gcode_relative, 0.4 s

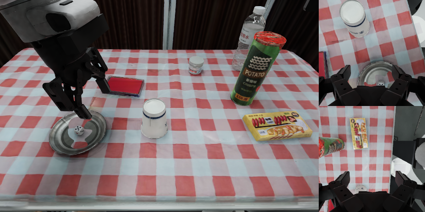R 321 -253 303, -5 -2 -100, -100 -2 5, 85. L 366 108 105, -8 -26 -96, -96 28 1, 77. Camera 90 -23 377, 69 -2 -72, -2 -100 2

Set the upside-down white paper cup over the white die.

T2 G91 G1 X5.7 Y-44.2 Z2.3 A-9.0 B2.8 C-0.1 S78.3
